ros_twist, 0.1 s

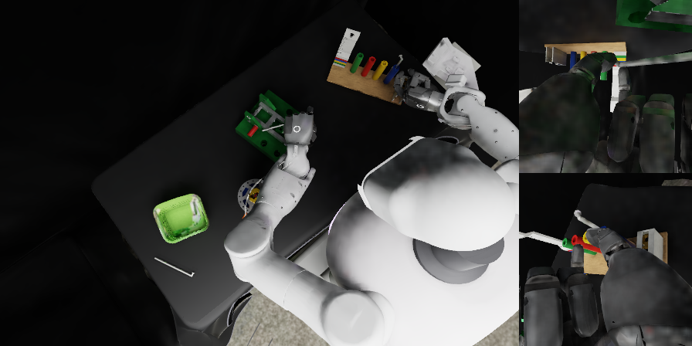R 387 -428 161, 89 -42 -19, -43 -90 0, 14, tips -40 -84 193, -38 -105 192, -22 -78 94, -2 -80 88, 17 -86 79. L 454 -110 102, 28 -52 -81, 87 -23 44, 10, tips -47 87 187, -48 107 188, -27 82 91, -7 83 86, 12 89 76. Camera 222 258 1208, 16 -11 -98, -59 -81 -1

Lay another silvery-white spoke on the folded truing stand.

right_twist: {linear: {x: 0.000, y: 0.000, z: 0.000}, angular: {x: 0.00, y: 0.00, z: 0.00}}
right_gripper: {position: 0.016}
right_thumb: {thumb_x: 0.000, thumb_y: 0.000, thumb_z: 0.000}
right_index: {index_x: 0.000, index_y: 0.000, index_z: 0.000}
right_middle: {middle_x: 0.000, middle_y: 0.000, middle_z: 0.000}
right_ring: {ring_x: 0.000, ring_y: 0.000, ring_z: 0.000}
right_little: {little_x: 0.000, little_y: 0.000, little_z: 0.000}
left_twist: {linear: {x: 0.006, y: -0.002, z: -0.050}, angular: {x: -0.01, y: -0.06, z: 0.02}}
left_gripper: {position: 0.000}
left_thumb: {thumb_x: 0.000, thumb_y: 0.000, thumb_z: 0.000}
left_index: {index_x: 0.000, index_y: 0.000, index_z: 0.000}
left_middle: {middle_x: 0.000, middle_y: 0.000, middle_z: 0.000}
left_ring: {ring_x: 0.000, ring_y: 0.000, ring_z: 0.000}
left_little: {little_x: 0.000, little_y: 0.000, little_z: 0.000}
